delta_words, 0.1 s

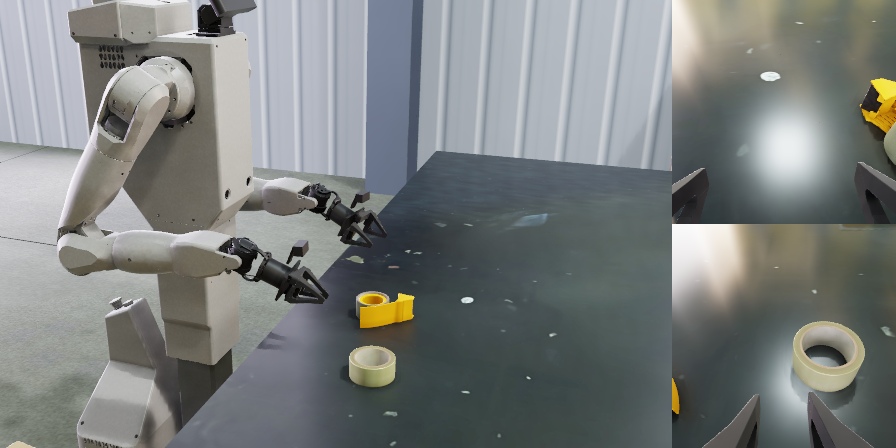R -33 739 1540, 89 37 -25, -28 2 -96, 29. L 111 751 1940, 78 41 -47, -51 0 -86, 89. Camera 885, 0 34 94, 100 0 0

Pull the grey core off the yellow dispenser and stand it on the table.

R right 12 down 7 away 18 tipnear 1 ccw 5 tipleft 1 close 5 L left 1 down 8 near 24 tipaway 3 cw 9 tipleft 2
